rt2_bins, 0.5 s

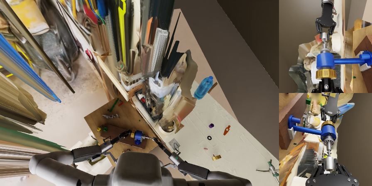R 278 -90 97, 65 75 13, -24 4 97, 24. L 318 87 99, 58 -81 -1, -1 0 -100, 24. Camera 37 12 1202, 47 2 -88, 5 -100 1

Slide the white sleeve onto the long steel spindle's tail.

0 129 134 128 128 128 128 255 128 128 128 128 128 128 255
